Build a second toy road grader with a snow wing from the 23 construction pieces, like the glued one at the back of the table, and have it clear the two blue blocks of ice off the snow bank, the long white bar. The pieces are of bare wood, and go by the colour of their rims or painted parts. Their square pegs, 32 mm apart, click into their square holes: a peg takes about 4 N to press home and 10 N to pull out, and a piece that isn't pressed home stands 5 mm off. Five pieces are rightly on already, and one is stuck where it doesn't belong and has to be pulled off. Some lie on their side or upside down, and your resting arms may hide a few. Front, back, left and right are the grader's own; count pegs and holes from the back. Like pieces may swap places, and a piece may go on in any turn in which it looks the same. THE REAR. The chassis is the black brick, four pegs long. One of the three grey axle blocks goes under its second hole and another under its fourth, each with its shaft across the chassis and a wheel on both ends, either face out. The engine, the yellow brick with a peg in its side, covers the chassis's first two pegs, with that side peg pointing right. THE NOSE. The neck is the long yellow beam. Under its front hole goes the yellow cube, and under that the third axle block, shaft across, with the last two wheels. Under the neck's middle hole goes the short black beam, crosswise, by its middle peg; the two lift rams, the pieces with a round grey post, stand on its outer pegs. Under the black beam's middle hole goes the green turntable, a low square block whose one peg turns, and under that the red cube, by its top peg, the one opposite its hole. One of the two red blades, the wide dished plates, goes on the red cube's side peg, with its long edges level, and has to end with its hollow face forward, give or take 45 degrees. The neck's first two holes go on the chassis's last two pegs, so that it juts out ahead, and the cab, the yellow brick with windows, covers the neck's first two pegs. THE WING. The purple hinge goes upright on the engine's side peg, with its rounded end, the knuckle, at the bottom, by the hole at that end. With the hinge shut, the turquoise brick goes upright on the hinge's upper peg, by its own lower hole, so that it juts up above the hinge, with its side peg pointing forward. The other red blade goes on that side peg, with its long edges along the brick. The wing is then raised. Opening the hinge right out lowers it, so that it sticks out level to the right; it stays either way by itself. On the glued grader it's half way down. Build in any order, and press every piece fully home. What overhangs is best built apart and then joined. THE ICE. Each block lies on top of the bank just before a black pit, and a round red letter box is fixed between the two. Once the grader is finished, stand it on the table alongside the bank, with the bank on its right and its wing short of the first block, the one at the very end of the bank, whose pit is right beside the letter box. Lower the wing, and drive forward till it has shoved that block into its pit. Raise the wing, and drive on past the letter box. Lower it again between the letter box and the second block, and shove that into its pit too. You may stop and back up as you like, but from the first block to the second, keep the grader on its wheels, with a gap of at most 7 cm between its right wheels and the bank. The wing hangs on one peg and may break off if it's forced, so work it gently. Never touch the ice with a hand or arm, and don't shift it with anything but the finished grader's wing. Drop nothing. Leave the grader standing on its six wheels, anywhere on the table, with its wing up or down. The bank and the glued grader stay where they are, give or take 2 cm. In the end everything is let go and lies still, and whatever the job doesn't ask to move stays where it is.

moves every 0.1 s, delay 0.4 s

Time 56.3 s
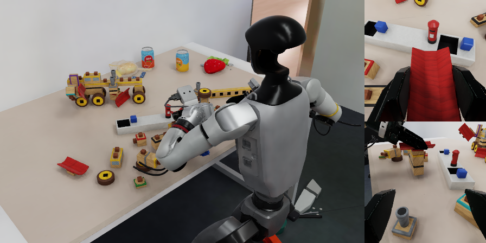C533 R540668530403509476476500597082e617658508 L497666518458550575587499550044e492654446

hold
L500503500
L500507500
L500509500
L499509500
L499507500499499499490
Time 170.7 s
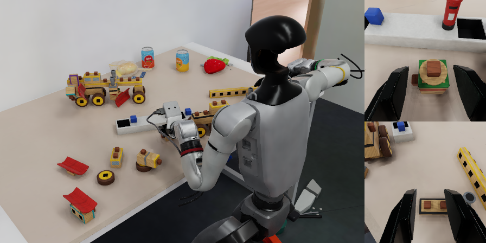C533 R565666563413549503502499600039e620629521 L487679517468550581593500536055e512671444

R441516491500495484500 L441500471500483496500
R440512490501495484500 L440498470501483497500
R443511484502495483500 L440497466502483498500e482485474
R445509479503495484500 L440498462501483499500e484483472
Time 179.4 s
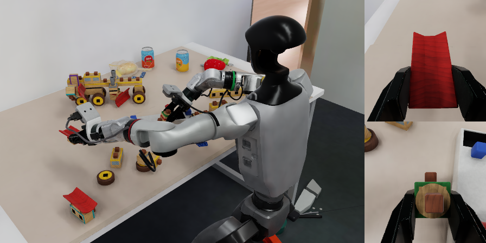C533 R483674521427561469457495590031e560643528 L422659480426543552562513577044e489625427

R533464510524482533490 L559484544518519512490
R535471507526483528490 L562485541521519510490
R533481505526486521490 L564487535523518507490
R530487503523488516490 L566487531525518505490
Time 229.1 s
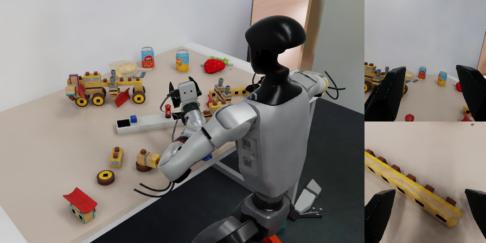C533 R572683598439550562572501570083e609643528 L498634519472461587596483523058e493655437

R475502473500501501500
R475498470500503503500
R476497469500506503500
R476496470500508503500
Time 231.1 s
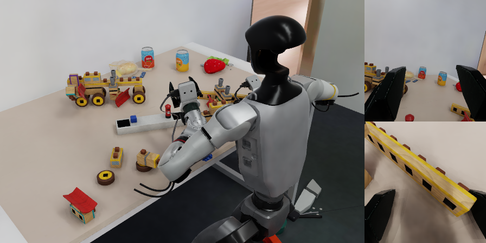C533 R559688577455549575585499552083e616647520 L498634519472461587596483523058e493655437

hold
hold
R501491502
R503483505
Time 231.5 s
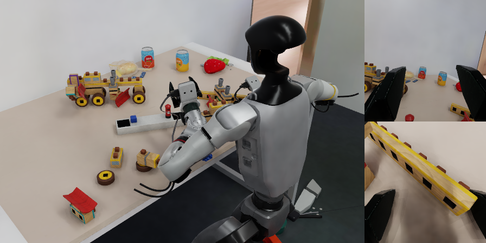C533 R559688576455550574585499552083e616647520 L498634519472461587596483523058e493655437

R503477506500498500500
R503477507500497500500
R499482506497488497500
R496487505496480494500
R496489507494471491500
R496490507493467490500
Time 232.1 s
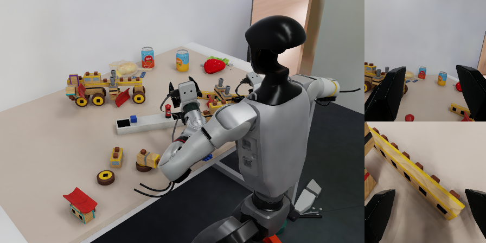C533 R559683577454550573584499554083e617643521 L498634519472461587596483523058e493655437

R500493507492466488500
R504497506492468487500
R508501505493474487500
R509504504494479488500
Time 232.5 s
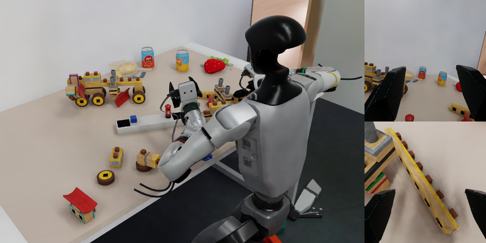C533 R555677578438556555565498576083e616635525 L498634519472461587596483523058e493655437

R507511504496489491500
R503516505498496495500
R503512504
R502503505
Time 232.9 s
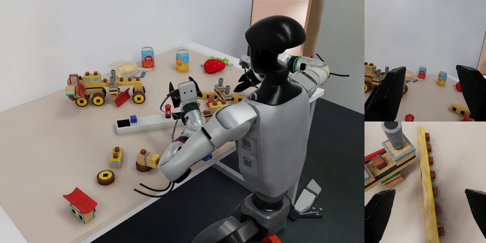C533 R552673579429566523530499595083e609633530 L498634519472461587596483523058e493655437

R503498505
R501497504
R501497503
R501497503
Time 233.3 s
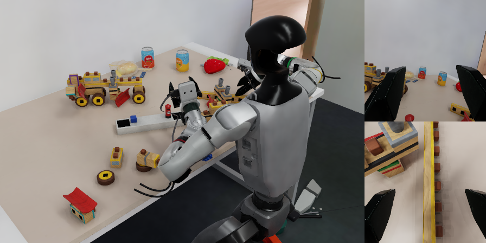C533 R553678579431571515522501597083e604635533 L498634519472461587596483523058e493655437

R501498503
R501498502
hold
hold
hold
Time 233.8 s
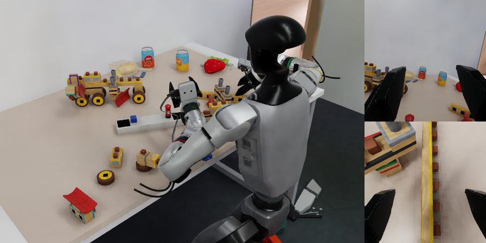C533 R553678580431571516523501597083e604635533 L498634519472461587596483523058e493655437

R495511502500501500460
R490521503500500500460
R488526504500500500473
R490524505501500499492
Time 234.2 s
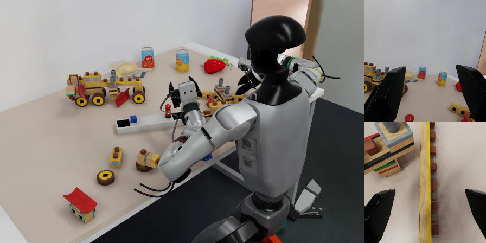C533 R553678580431571516523500597083e604635533 L498634519472461587596483523058e493655437

R493519504
R494514503
R497507501
R498503500
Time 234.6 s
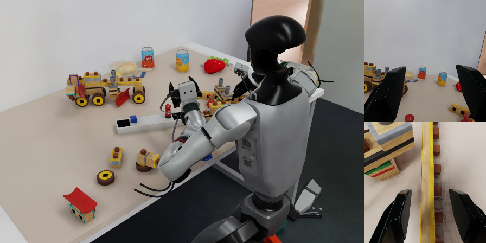C533 R550684581431570515523501597044e600639534 L498634519472461587596483523058e493655437

R498501499
R498501499
R498501499
R498501499
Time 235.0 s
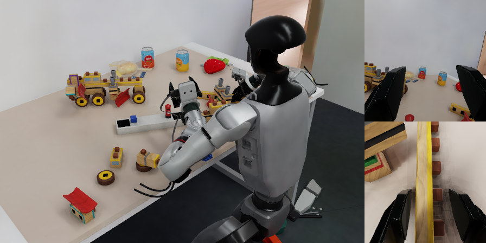C533 R548688582431571516523501597043e597642534 L498634519472461587596483523058e493655437

R498501499
hold
hold
hold
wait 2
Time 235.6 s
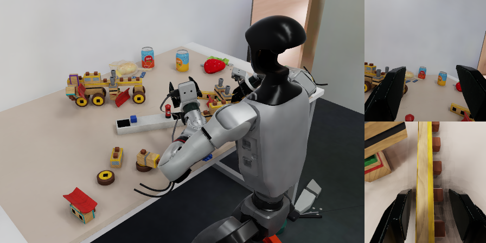C533 R548689582431571516523500597043e597642534 L498634519472461587596483523058e493655437

R500500500500500500470
R500500500500500500470
R500500500500500500483
R500500500500500500487
R500500500500500500487
R500500500500500500487
hold
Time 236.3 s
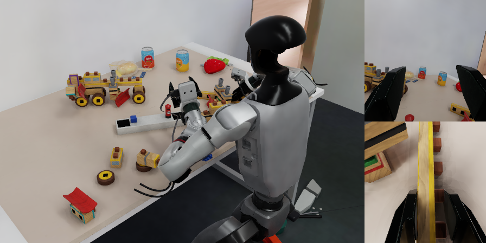C533 R548689582431571516523500597027e597641534 L498634519472461587596483523058e493655437

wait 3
R500490500
R501481500
R500475500
R499473500
R498473500501501501490
R499473500
R499472500502500501490
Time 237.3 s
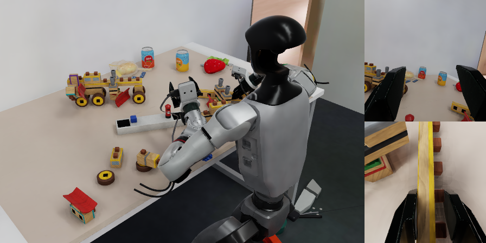C533 R549686582433572516523499597027e598640534 L498634519472461587596483523058e493655437

R500470502503500501490
R501465503506500499490
R501461504508500498490
R503453507515500496490
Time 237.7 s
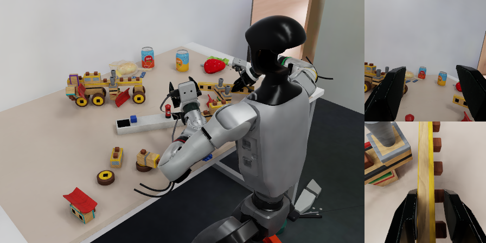C533 R549677582433572518523498597027e600635534 L498634519472461587596483523058e493655437

R505448511522500495490
R505450514532499493490
R504454515538497493490
R500465511543494494490
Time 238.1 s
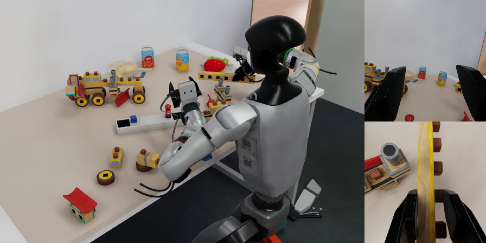C533 R549665584434572523522489597027e602629534 L498634519472461587596483523058e493655437

R496473507545492496490
R490481498545489500490
R486482492545486503490
R483487481544483505490
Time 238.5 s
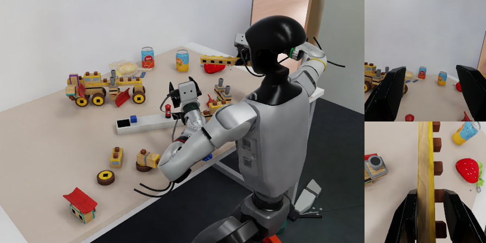C533 R552650589440564548518452586027e607623532 L498634519472461587596483523058e493655437

R482491473542480506490
R485504465537479507490
R487511461534478508490
R491523463526480507490
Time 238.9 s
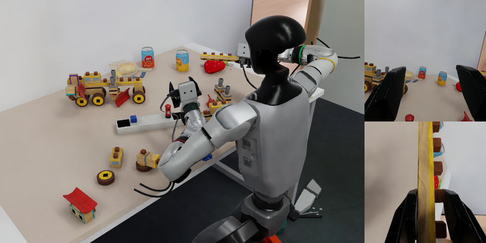C533 R551647589435535567508415552027e613622527 L498634519472461587596483523058e493655437

R496530471520484505490
R500531484512491502490
R502530493506496499490
R503524499503500499490
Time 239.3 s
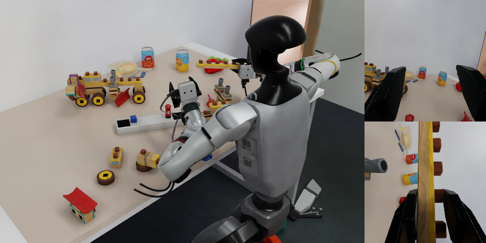C533 R545649577417501556509402515027e614626526 L498634519472461587596483523058e493655437

R502521501
R502511502
R503505502
R502500501
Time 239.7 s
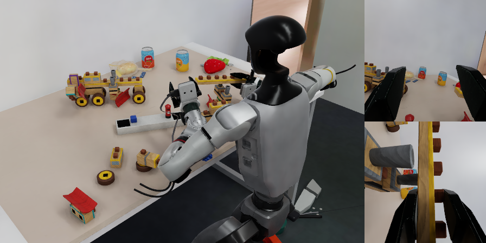C533 R544660571412491546511401503027e613636527 L498634519472461587596483523058e493655437

R502500501
R502500501
R502500501
R502500502
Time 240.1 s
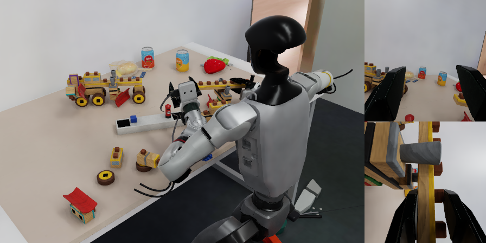C533 R544664571412491546511401502027e612640527 L498634519472461587596483523058e493655437

R502500502
hold
hold
hold
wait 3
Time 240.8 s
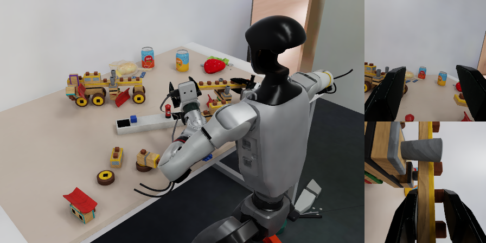C533 R544664571412491547511401502027e612640527 L498634519472461587596483523058e493655437

hold
R499503500500499500490
R498507499
R498507499
R498507498
R498505499
R498505499
R498503499
R498502499
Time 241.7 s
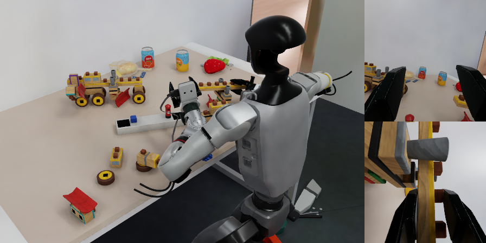C533 R544666572412491546511401502027e612641527 L498634519472461587596483523058e493655437

R498501498
R498501498
R498502498
R498501499
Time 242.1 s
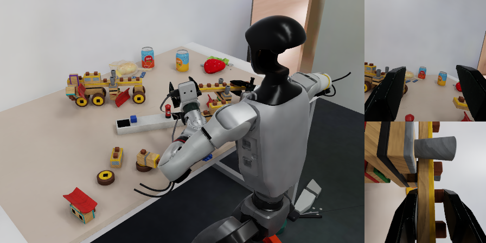C533 R544667572412491546511401502027e611642527 L498634519472461587596483523058e493655437

hold
hold
hold
hold
R501501499500499500490
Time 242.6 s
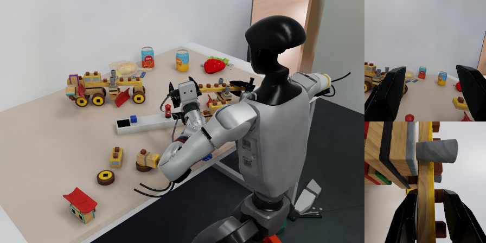C533 R544667571412491546511401502027e611642527 L498634519472461587596483523058e493655437

R501502499
R501503499
R500503500
R500502500
R500501500
R500502500
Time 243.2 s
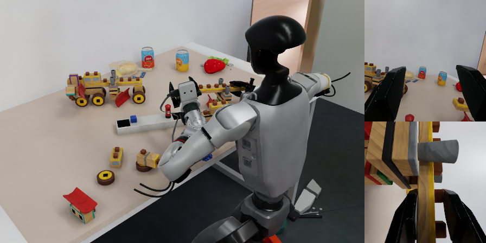C533 R544667571411491545511401502027e611642527 L498634519472461587596483523058e493655437

R500502500
R500503500
R500503500
R500502500
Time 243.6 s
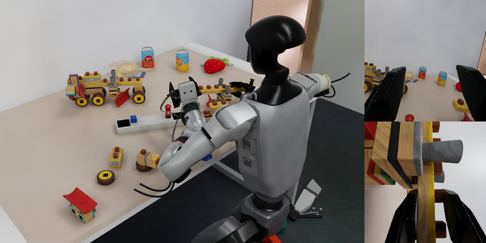C533 R544668571411491545511401502027e611643527 L498634519472461587596483523058e493655437

hold
hold
hold
R501507499500499498490
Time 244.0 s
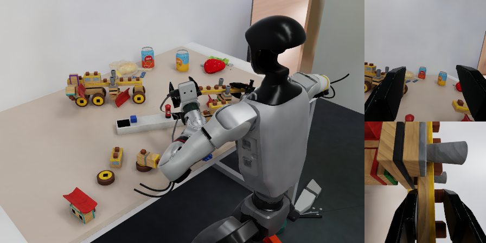C533 R544669571411491545511401502027e610643527 L498634519472461587596483523058e493655437

R502513498499498497490
R502517498498499496490
R503521496496499494490
R503522495496499493490
R503522495496499493490
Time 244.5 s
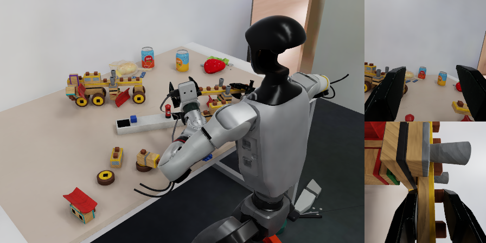C533 R544669571411491545511401502027e610644527 L498634519472461587596483523058e493655437

R503518496496499493490
R503518496496500493490
R503517496496500493490
R504517497497500493490
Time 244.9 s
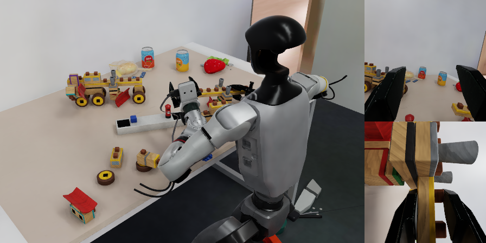C533 R543671571411490544512401502027e609645527 L498634519472461587596483523058e493655437

R504518497496500493490
R504518496496500494490
R503517496497500494490
R503516496497500494490
